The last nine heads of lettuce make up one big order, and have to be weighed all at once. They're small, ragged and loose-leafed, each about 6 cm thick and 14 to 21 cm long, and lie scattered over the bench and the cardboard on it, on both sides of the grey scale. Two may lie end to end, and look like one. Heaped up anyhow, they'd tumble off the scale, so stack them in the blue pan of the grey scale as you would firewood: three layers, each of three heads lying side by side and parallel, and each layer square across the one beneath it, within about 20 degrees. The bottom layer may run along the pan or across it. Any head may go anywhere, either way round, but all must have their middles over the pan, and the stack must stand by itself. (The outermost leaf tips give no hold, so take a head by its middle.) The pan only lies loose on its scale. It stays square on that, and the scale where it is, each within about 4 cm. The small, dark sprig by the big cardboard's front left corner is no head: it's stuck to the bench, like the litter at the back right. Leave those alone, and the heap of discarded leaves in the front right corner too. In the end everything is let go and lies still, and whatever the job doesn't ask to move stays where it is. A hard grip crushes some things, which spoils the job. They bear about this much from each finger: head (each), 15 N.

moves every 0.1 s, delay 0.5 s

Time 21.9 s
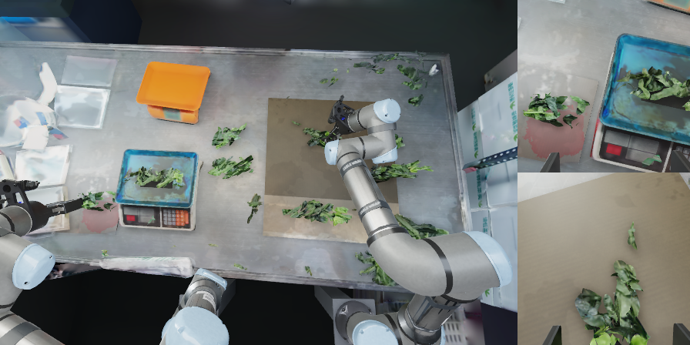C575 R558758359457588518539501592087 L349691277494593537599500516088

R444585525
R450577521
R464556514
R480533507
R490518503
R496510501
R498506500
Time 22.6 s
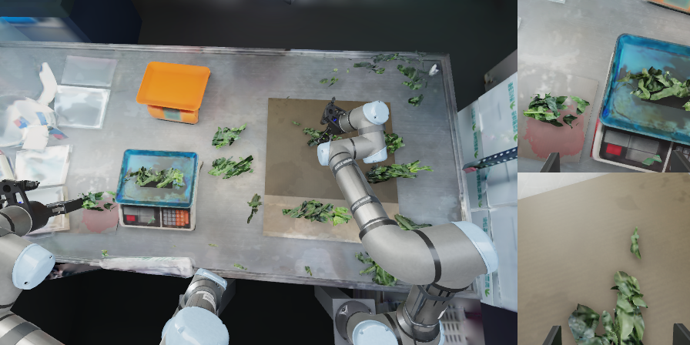C575 R549771364456588518538500592087 L349691277494593537599500516088

R499504500
hold
hold
hold
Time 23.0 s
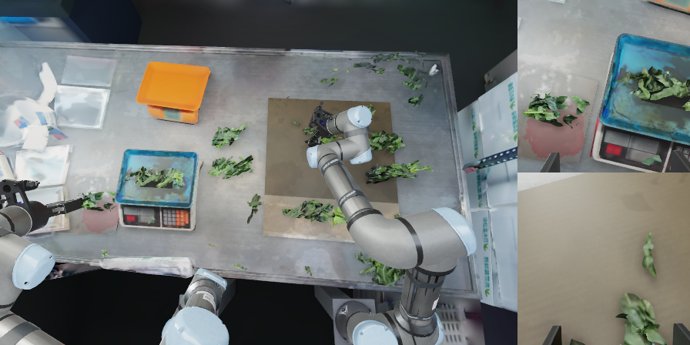C575 R544778365456588518538500593087 L349691277494593537599500516088

hold
hold
hold
hold
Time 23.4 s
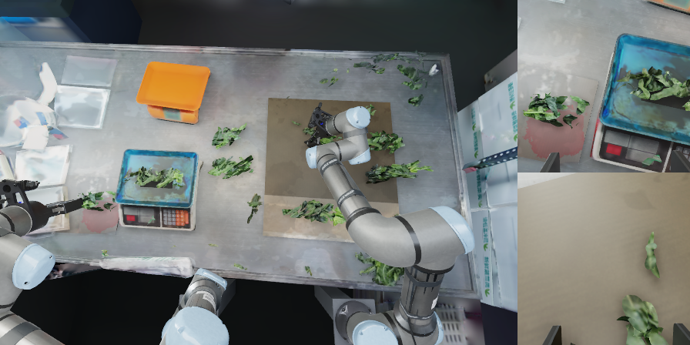C575 R543780365456588518538500593087 L349691277494593537599500516088

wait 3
R501499500500499500470
R501501500500499500470
R500502500500499500470
R500503500
R500504500500500500479
R500505500499500500495
R500505500
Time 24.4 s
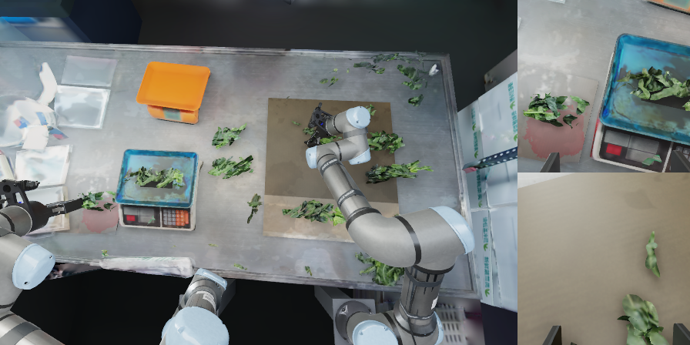C575 R543779365456588518538500593087 L349691277494593537599500516088

R500505500
R500505499
R500505499
R500505499
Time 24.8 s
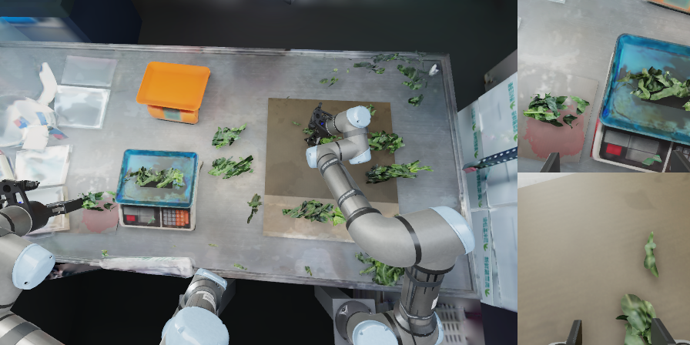C575 R543779365456588518537500593058 L349691277494593537599500516088

R500505499
R500504499
R500504499
R500504499
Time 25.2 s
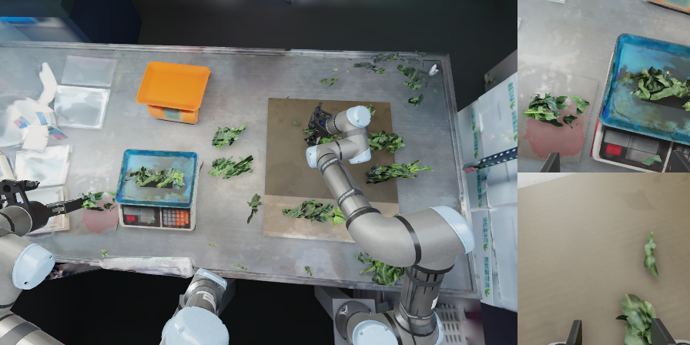C575 R543779365456588517537500593058 L349691277494593537599500516088

R500504499
R500504499
R500504499
R500504499
R482480494
R450437481
R433414472
R441421475
R458444480
R476468487
R487485493
R493493496
R496497498
R498499499
